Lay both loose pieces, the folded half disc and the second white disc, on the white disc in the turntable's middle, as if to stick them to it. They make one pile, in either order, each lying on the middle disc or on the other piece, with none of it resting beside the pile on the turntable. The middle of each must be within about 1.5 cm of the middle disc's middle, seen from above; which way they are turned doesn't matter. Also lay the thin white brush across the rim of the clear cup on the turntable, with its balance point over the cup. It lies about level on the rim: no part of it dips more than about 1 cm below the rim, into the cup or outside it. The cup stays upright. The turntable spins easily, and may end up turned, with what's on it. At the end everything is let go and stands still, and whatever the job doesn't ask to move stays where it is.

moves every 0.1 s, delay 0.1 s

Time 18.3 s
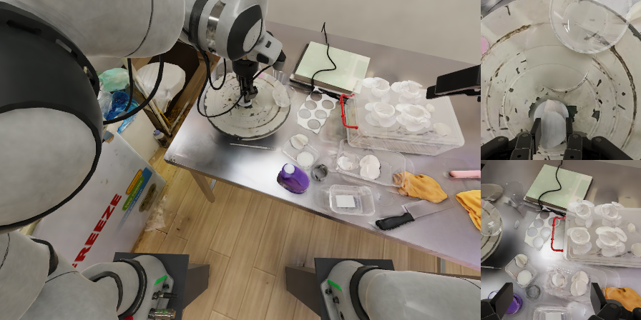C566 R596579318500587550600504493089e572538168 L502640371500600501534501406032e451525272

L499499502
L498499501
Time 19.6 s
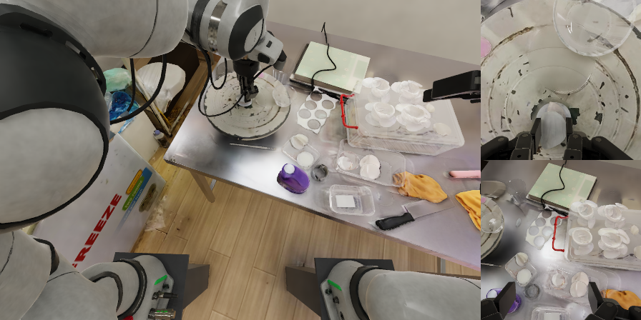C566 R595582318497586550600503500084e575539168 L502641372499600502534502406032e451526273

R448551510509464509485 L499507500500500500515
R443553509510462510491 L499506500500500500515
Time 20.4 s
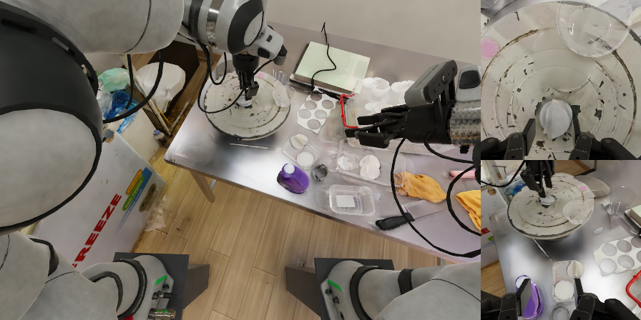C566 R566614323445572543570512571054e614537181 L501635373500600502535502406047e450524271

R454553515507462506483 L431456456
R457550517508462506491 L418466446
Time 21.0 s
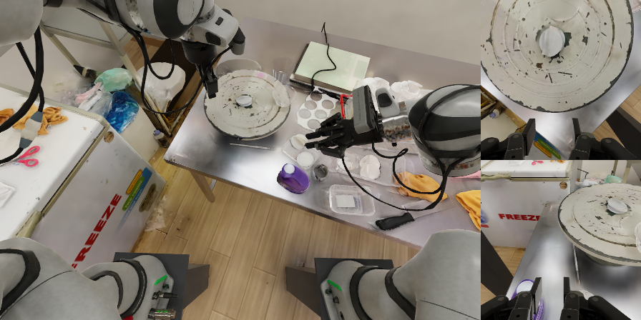C566 R546637326421560510517505598028e640538226 L472619358501600501537501407047e432513250

R471537510505479503495 L418476439500503501500
R467541510503487503500 L419476441501504502500
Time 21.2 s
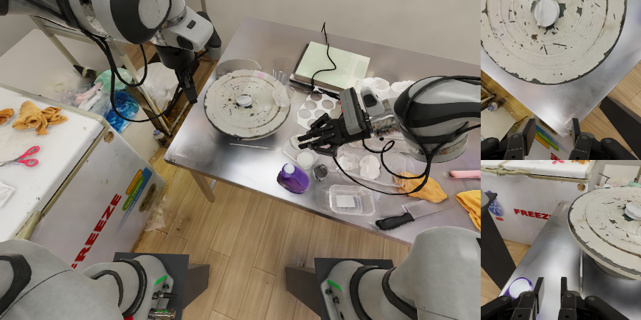C566 R543641328419559502505503600023e641540236 L463617352501600501537500407047e427511243

R469536508502493503500 L427478446501504502500
R472530507502497503500 L434480451502503502500
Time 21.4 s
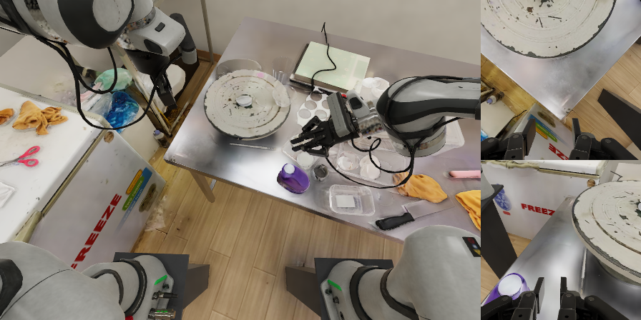C566 R539650329420560495496502600023e641543248 L449612343501600500536500407047e420511231

R480516506502499504500 L447484459502503502500
R487505505502499505500 L457487466501503502500
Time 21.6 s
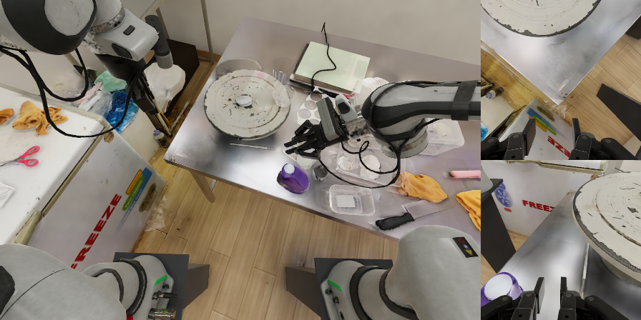C566 R536655330420560494494502600023e640545254 L441610339501600500536500407047e416512224

R492498504502500505500 L473492476501503502500
R495496504502500504500 L483496485501503503500
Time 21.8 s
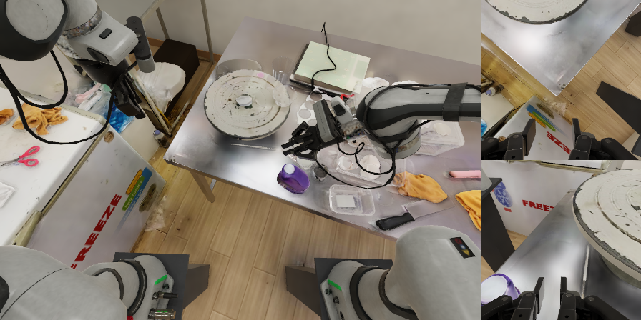C566 R534657330420560494494502600023e640547256 L434608333502600501536500407047e413513217

R495496503502500504500e507509500 L490498490501503503500
R494496503502500504500 L492499493500503503500
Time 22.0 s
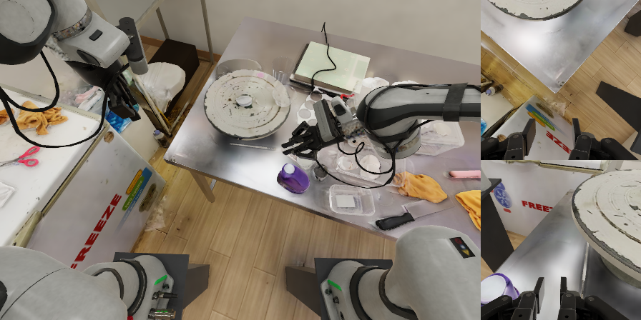C566 R534657330420559494494502600023e641547256 L433607332502600501536500407047e412514214

R494496502501500503500 L492498494500503503500
R495496502 L492497494501503503500
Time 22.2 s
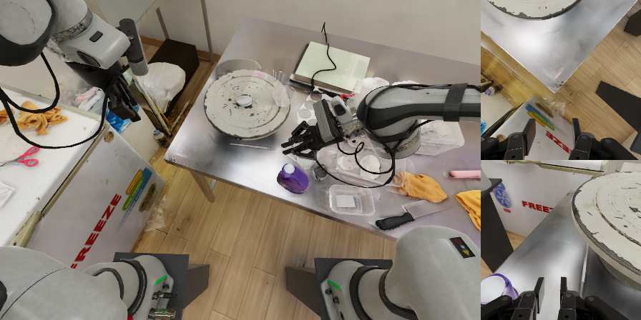C566 R534657330419559494494501600023e641548257 L433608332502600501536500407047e412514214

R497497501 L493497494501502503500
L495497495
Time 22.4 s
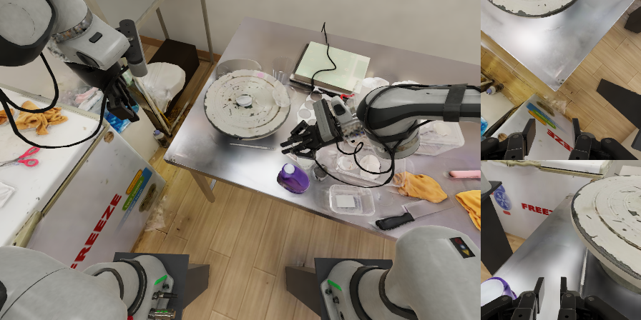C566 R533656331418557495494500600023e642549257 L432608331501600501534501406047e412514214

L497498496
L499499497
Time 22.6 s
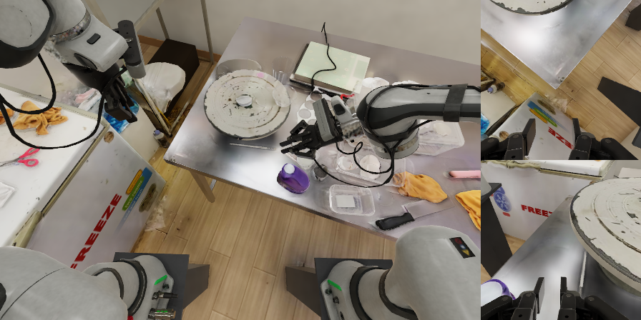C566 R532656331418557495494500600023e642550257 L431607331500600501534501406047e412515213

hold
hold
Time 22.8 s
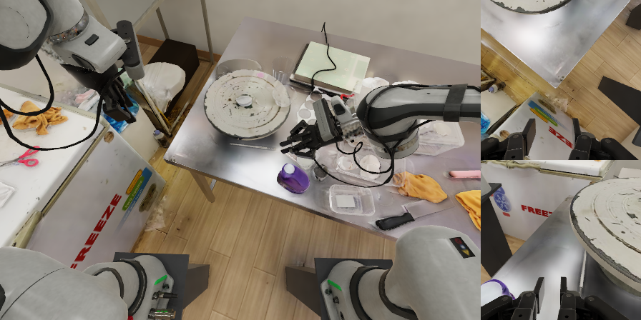C566 R532656331418557495494500600023e642550257 L431607330499600502534502406047e412515212

hold
hold
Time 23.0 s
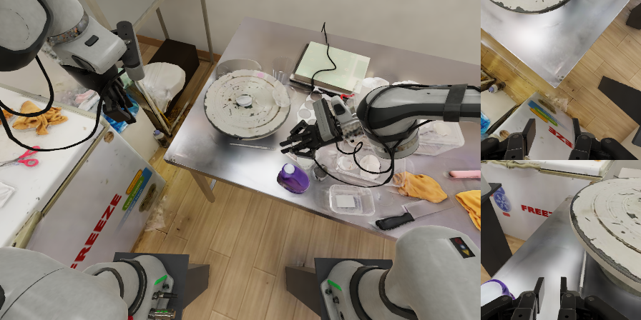C566 R532656331418557495494500600023e642550257 L431607330499600502534502406047e412515211

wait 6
R497510508500504500500
R492519515500509500500
R484530522500513500500
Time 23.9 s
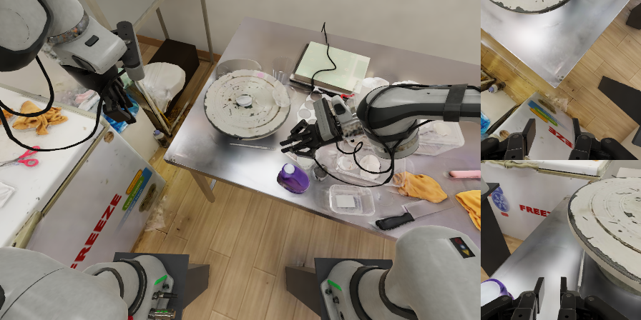C566 R533656332418557497496500600023e642550257 L431607330499600502534502406047e412515211

R475537525499516501500
R463537522499513502500
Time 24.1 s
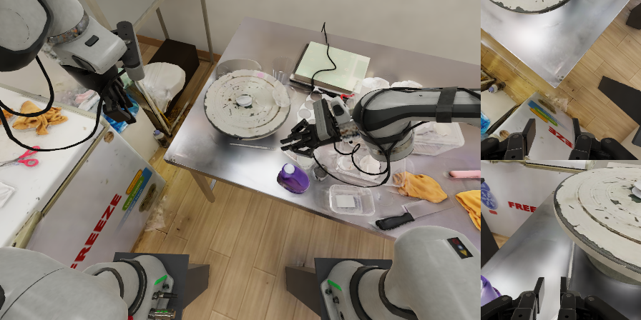C566 R533659335419559502502499600023e642551259 L431607330499600502534502406047e412515211

R455535519498511504500
R455526514498507504500
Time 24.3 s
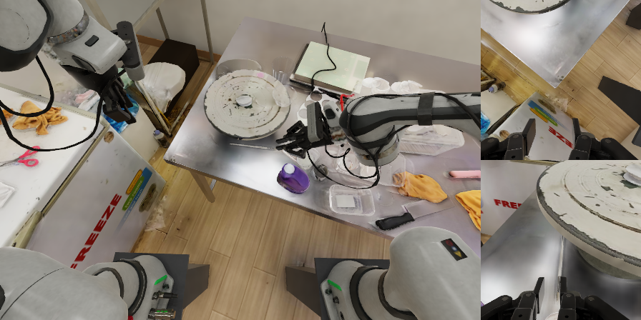C566 R531665339420560509509498600023e641554265 L431607330499600502534502406047e412515211

R459519511498504504500
R469513509498502504500
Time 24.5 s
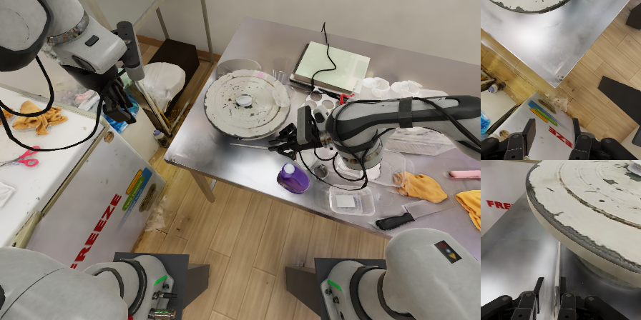C566 R523670341420559512513498599023e639560273 L431607330499600502534502406047e412515211

R477510507498502503500
R485509505498502503500
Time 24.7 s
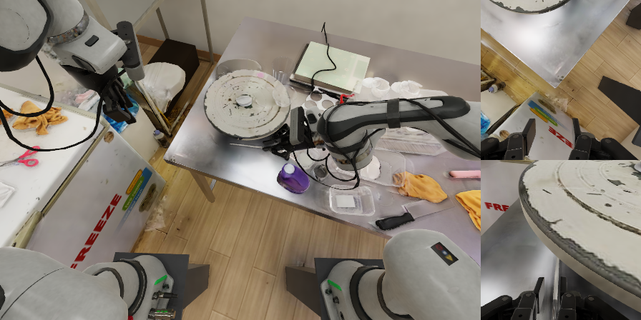C566 R519671341420559512513498599023e638563276 L431607330499600502534502406047e412515211

R489508504498502502500
R490508503498502502500
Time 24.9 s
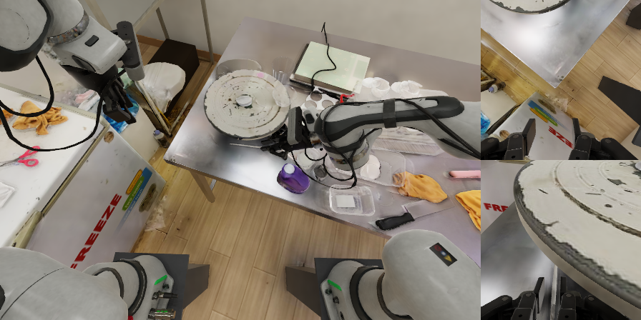C566 R518672342420558512514498599023e638564277 L431607330499600502534502406047e412515211

R490507502498502502500
R490507502498501502500 L500500502
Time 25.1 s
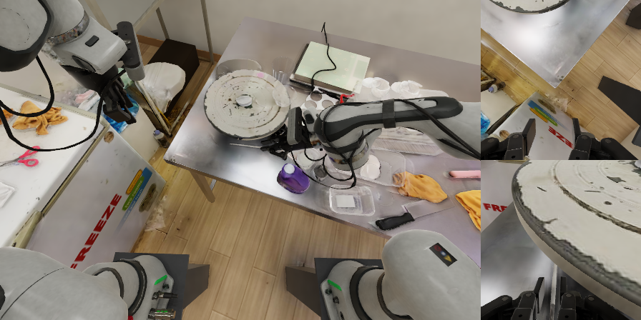C566 R518672342420558512514498599023e638565278 L431607330499600502534502406047e412515212

R490507502498501502500 L500499502
R490507502 L500499502
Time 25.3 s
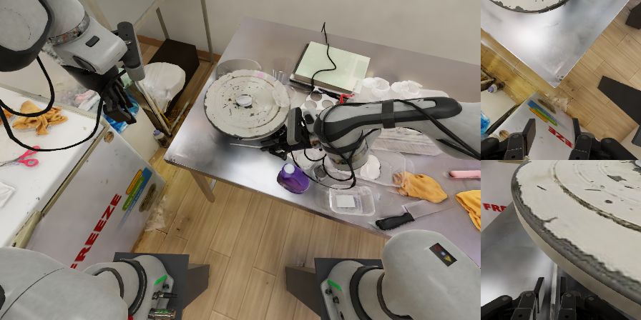C566 R518673342420558512514498599023e638565278 L431607330499600502534502406047e412515212

R490506502
R490506502
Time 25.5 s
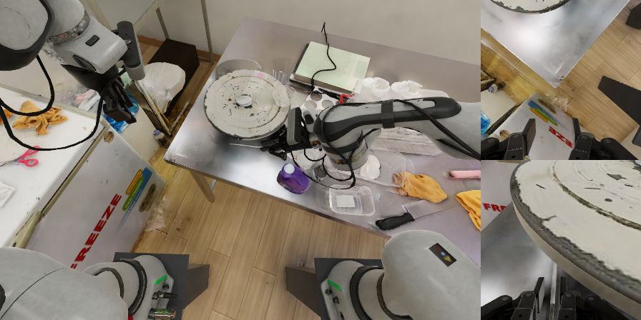C566 R518673342420558512514499599023e638565278 L431607330499600502534502406047e412515212

R491505502
R491505502
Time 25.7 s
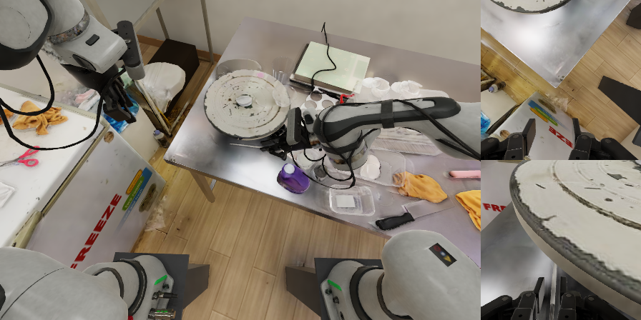C566 R518673342420558512514499599023e638565278 L431607330499600502534502406047e412515212

R492505502
R494503502
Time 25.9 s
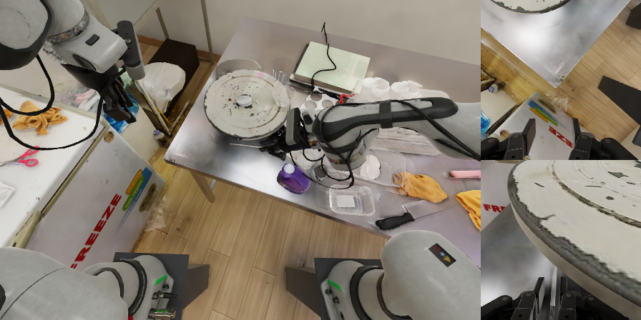C566 R517674342419558512514500599023e637566279 L430607330499600502534502406047e412515212

R497501501
hold
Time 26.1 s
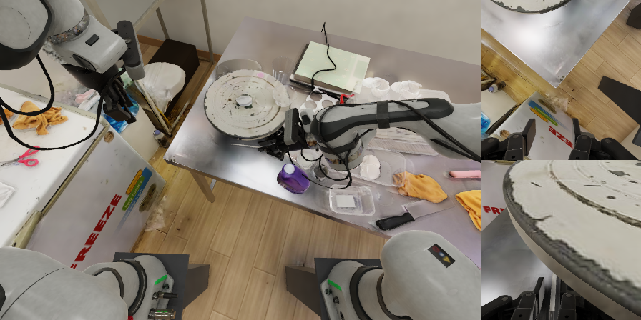C566 R515674342419557512515500599023e637568280 L430607330499600502534502406047e412515212

R500500500
hold
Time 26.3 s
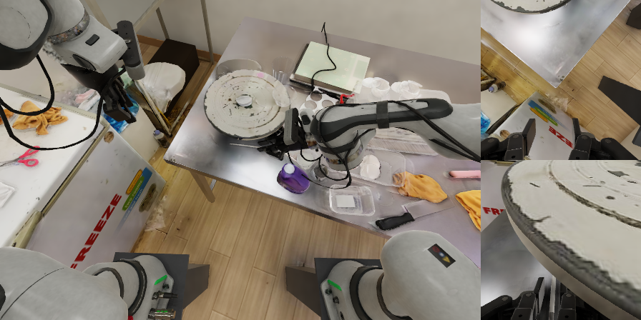C566 R515674343419557512515501599023e637568280 L430607330499600502534502406047e412515212

hold
hold
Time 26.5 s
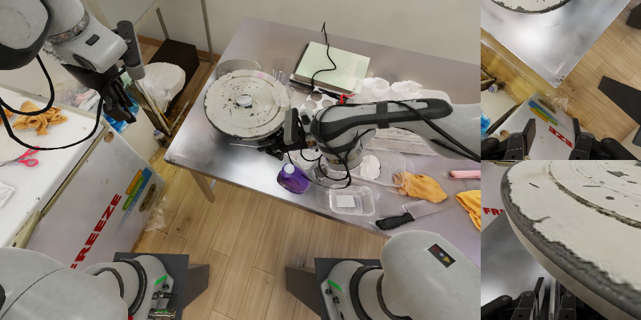C566 R515674343419557512515501599023e637568280 L430607330499600502534502406047e412515212

hold
R501500499500500500477
R501501499500500500477
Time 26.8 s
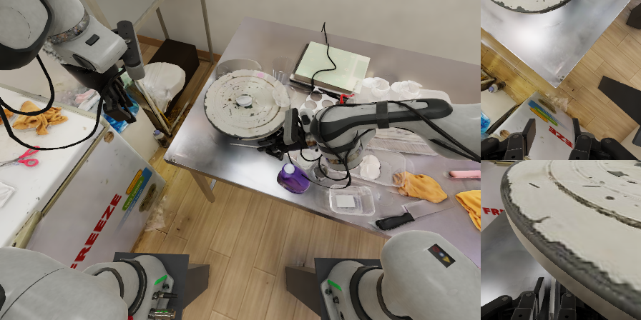C566 R515674343419557512515501599023e637568280 L430607330499600502534502406047e412515212

R501496498500500500477
R501492498500500500492
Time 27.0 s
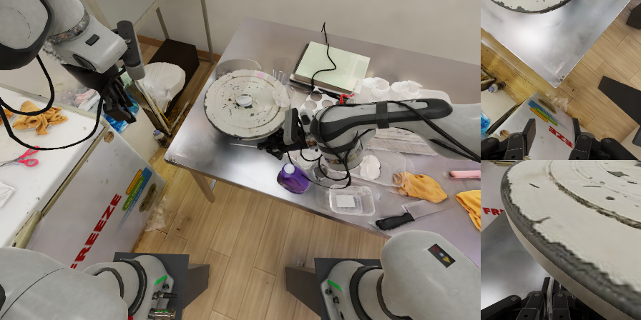C566 R515674343418557512515501599006e637568280 L430607330499600502534502406047e412515212

R509485499500500500495
R517479499500500500494
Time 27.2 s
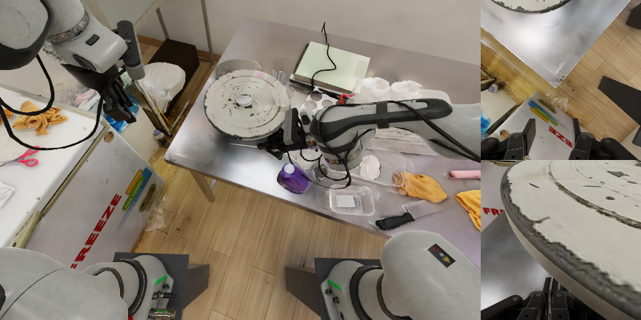C566 R515674343418557512515501599005e638568280 L430607330499600502534502406047e412515212

R529474496500499499494
R538471491
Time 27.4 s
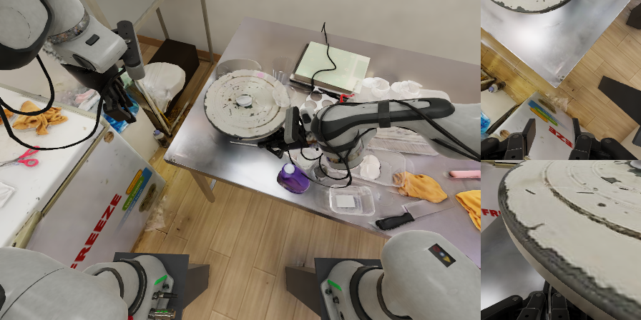C566 R515673344418556513516500599005e638568280 L430607330499600502534502406047e412515212

R545470477499490498494
R546470464499482497494
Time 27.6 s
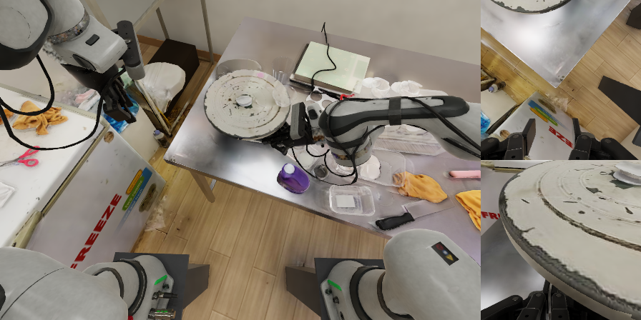C566 R520668345417554513516500599005e641566274 L430607330499600502534502406047e412515212

R544468456500477496494
R542467454501475495494
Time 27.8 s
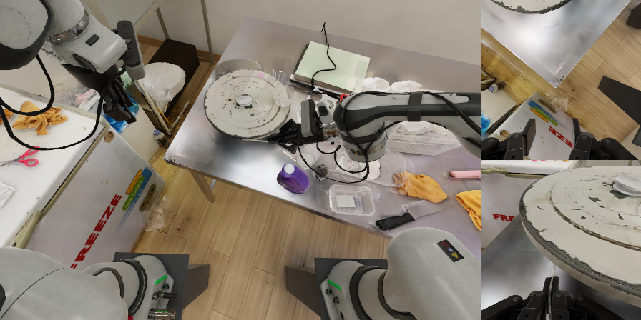C566 R524665343416553509511501599005e642562270 L430607330499600502534502406047e412515212

R535458462501480494494
R530451471501485494494
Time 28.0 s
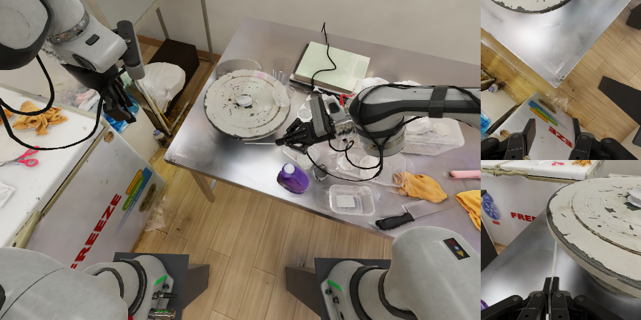C566 R530658337415552498498501600005e644555261 L430607330499600502534502406047e412515212

R523443483501490493494e491461455
R518440490500494493494e490465458
